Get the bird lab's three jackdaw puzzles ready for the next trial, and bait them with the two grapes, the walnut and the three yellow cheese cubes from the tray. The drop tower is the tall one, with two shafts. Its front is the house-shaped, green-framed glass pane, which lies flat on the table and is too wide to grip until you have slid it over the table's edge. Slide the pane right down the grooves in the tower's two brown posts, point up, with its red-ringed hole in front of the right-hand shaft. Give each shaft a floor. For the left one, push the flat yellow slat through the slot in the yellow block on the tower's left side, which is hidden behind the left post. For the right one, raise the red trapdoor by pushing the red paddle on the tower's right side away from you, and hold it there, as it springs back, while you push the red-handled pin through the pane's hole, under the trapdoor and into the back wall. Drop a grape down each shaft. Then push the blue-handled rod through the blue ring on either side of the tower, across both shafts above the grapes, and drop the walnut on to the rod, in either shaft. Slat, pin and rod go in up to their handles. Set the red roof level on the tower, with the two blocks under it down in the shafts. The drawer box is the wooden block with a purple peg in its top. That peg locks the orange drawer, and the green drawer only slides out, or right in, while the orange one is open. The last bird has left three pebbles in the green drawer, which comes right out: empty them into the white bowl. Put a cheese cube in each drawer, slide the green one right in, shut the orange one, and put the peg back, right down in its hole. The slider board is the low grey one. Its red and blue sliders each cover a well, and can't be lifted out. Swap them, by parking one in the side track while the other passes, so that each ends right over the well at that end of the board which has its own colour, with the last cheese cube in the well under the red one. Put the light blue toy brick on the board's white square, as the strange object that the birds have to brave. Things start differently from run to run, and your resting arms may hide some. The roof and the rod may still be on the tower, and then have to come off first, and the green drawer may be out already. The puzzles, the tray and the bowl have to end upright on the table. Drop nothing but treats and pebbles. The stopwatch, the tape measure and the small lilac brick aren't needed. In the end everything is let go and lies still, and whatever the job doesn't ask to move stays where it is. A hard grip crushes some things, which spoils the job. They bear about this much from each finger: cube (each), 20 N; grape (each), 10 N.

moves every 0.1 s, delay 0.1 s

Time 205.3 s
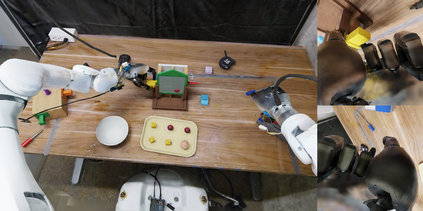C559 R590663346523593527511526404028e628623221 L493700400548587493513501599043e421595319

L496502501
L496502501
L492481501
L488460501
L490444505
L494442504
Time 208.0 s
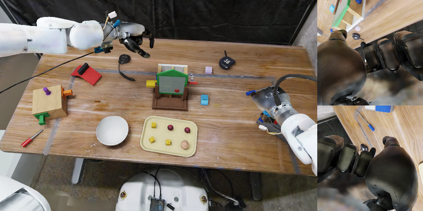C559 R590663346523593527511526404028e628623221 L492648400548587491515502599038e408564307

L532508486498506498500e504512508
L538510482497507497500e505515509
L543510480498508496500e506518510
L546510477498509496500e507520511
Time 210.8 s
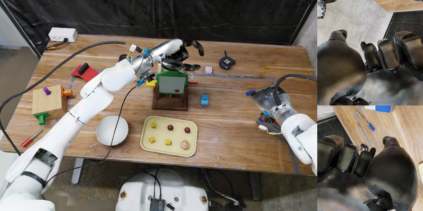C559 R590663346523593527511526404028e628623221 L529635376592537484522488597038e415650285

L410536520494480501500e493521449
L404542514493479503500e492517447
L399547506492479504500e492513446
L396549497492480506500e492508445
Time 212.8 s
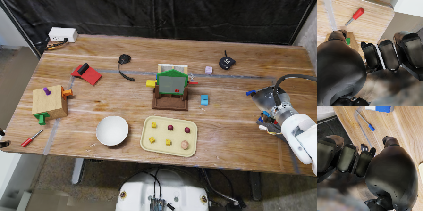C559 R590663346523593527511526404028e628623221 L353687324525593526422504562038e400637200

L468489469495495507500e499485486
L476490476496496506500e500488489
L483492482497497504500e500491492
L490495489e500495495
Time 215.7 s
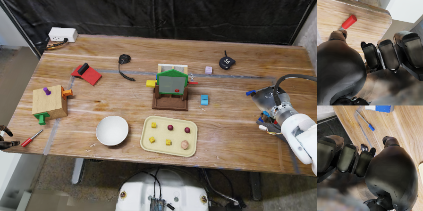C559 R590663346523593527511526404028e628623221 L355704334516596521418501557038e398642209

L502507504
L502507504
L501507504
L502507504
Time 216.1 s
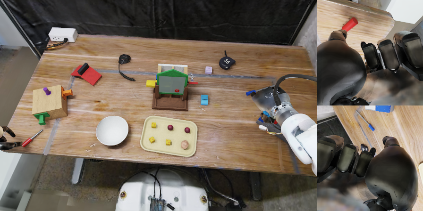C559 R590663346523593527511526404028e628623221 L355707334516596521418501557038e398643210

L501504504
L501501503
L501500503
L501499502
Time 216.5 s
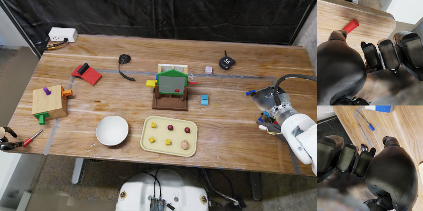C559 R590663346523593527511526404028e628623221 L356709335516596521418501557038e399644211

L500499502
L500499502
L500499502
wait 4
L502509501
L503517502
L504518501
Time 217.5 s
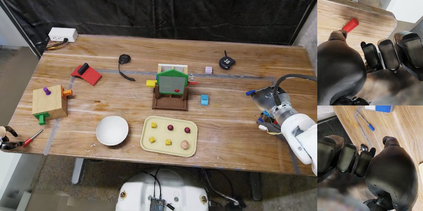C559 R590663346523593527511526404028e628623221 L356712336515596522418500557038e399645211

L503515500500501499500
L503512500
L502512499
L502510500
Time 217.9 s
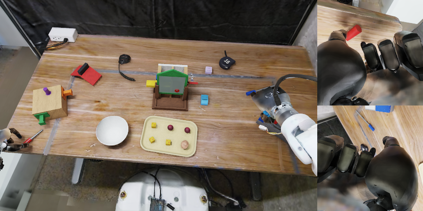C559 R590663346523593527511526404028e628623221 L357716336516596522418500558038e399646212

L502509500
L502506500
L502506500
L501507500
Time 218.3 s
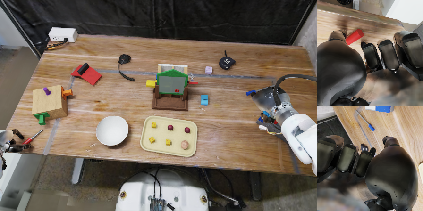C559 R590663346523593527511526404028e628623221 L357719337516596522418500558038e400647213

L501507500
L501504499499500500464
L501502499500500500464
L500501499500500500490
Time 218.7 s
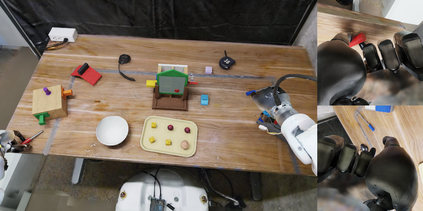C559 R590663346523593527511526404028e628623221 L358720337516596522418500558013e400647214

L500501499500500500490
L500501499500500500490
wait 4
L500477499
L500453499
L502437505501501500490
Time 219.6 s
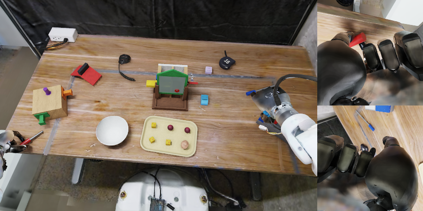C559 R590663346523593527511526404028e628623221 L358716336516596521418502558013e400646213

L506436509502501499490
L515455515504502497490
L523472519506504496490
L517488512503503497490
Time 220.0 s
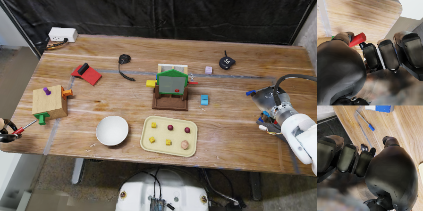C559 R590663346523593527511526404028e628623221 L362697339520595523420502560013e397643211

L518491513503502496490
L525491518505503495490
L532488522506504494490
L532488522506504493490
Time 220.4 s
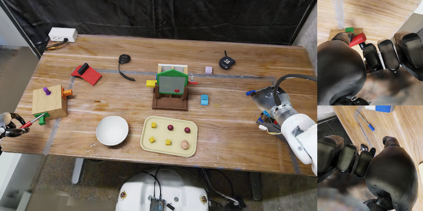C559 R590663346523593527511526404028e628623221 L371694344527592527422505563013e398645212

L531488522506504493490
L531489522506504494490
L531488522506505494490
L532488522506505494490
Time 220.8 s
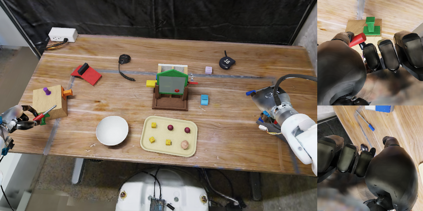C559 R590663346523593527511526404028e628623221 L383690352537587532426507567013e400648216

L530488522505504494490
L532488522505504493490
L532487521506504493490
L532487519506504493490
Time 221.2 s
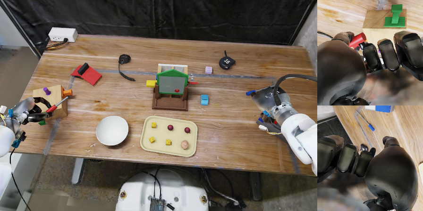C559 R590663346523593527511526404028e628623221 L395686359547581535431510572013e402651220

L533486518505504493490
L533484518505504493490
L533483516505504492490
L533483515504504492490
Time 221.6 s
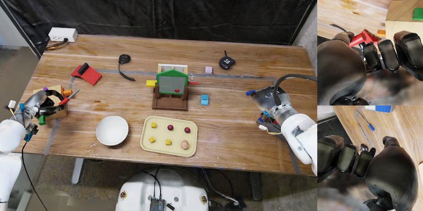C559 R590663346523593527511526404028e628623221 L410681365558572537436513576013e404655224

L533483513504504492490
L534482512504504492490
L534483511504503492490
L534482511504503491490
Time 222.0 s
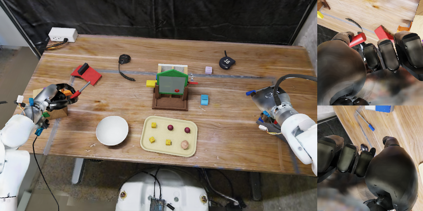C559 R590663346523593527511526404028e628623221 L421676369567565537441516579013e407657227

L534481511504504491490
L533481511504504492490
L534481510503504491490
L535481509503503491490
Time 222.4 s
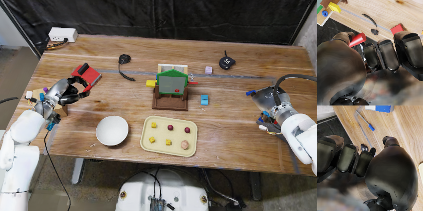C559 R590663346523593527511526404028e628623221 L434670372576554536447520583013e411661231

L521487506502502495490
L519488504502502495490
L520488504501502494490
L522488504501503493490
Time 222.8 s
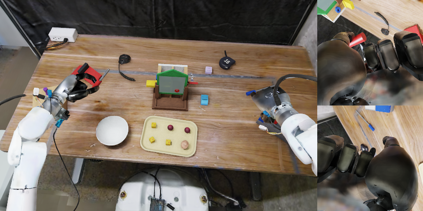C559 R590663346523593527511526404028e628623221 L443666374581547535451523584013e414663234

L514491503501502496490
L511493502501501497490
L511493501500501497490
L512492501500501497490
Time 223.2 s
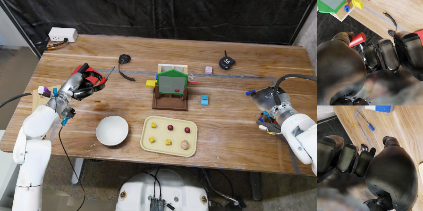C559 R590663346523593527511526404028e628623221 L449663375585541533455526585013e416664235

L510492502501501497490
L509493501501501497490
L508494501
L508494501501501498490
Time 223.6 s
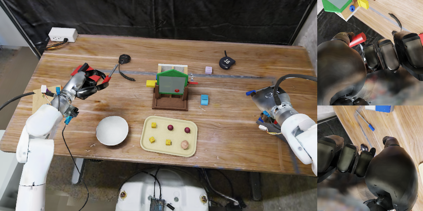C559 R590663346523593527511526404028e628623221 L452662375586539532456527586013e417665236

L509493501501501497490
L505495501
L502497501
L501497501
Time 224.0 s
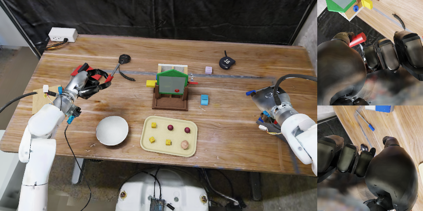C559 R590663346523593527511526404028e628623221 L454661375588536532457528586013e419665237

L501497501
L501497500
L501498500
hold
hold
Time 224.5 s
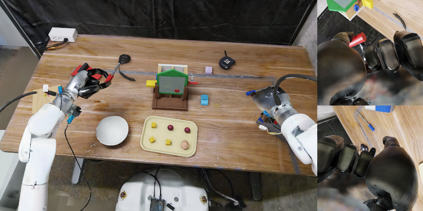C559 R590663346523593527511526404028e628623221 L454660375588536532457528586013e419666237

hold
L513493501499502496490
L526487501499503491490
L535483501499503489490
L535484500499503489490
L535485499498503489490
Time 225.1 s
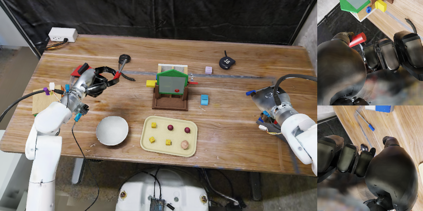C559 R590663346523593527511526404028e628623221 L464656375592526528464535586013e423667239

L534486498497503488490
L536487497495503487490
L536489496494503487490
L536491494492502487490
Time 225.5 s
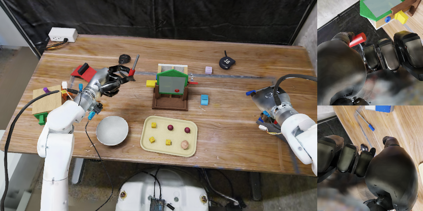C559 R590663346523593527511526404028e628623221 L478651373597511523474546585013e431670242

L536494492490502487490
L535498489487502488490
L533503488486502488490
L530507486485501490490
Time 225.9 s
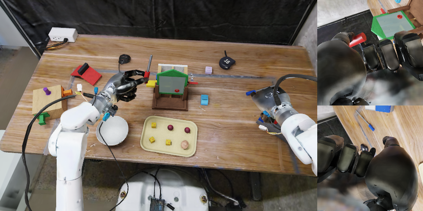C559 R590663346523593527511526404028e628623221 L491650369598498521485564575013e440671244

L527513485483500491490
L522516483482500493490
L519518481482500494490
L515522480485499495490
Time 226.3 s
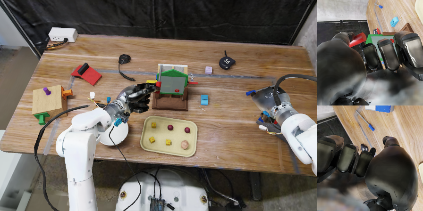C559 R590663346523593527511526404028e628623221 L501657362597493522493583556013e449671245

L509512488490499498490
L507517485486499499490e437498504
L506522481481499500490e419496509
L500536474474497502490e422494509
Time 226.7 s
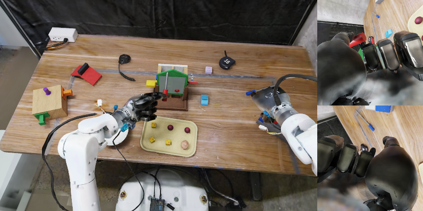C559 R590663346523593527511526404028e628623221 L507660357597490523498588547013e450671243

L495545466469497503490e434493507
L493550458466497503490e445493504
L491556456465497504490e428485503
L489559456465497505490e402470507
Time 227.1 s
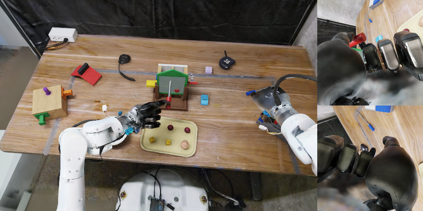C559 R590663346523593527511526404028e628623221 L509666352597494525498595531013e436670246

L494563472469497506490e418471515
L499567489475498507490e446477522
L506552510489499506490
L515529522
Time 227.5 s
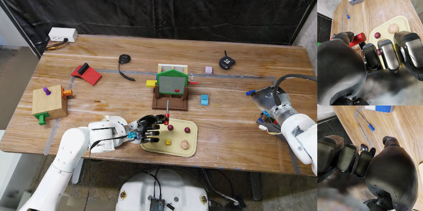C559 R590663346523593527511526404028e628623221 L509685346596508528491600502013e415663252

L517523524e507500523
L515523525e506499523
L508515515
L508512513
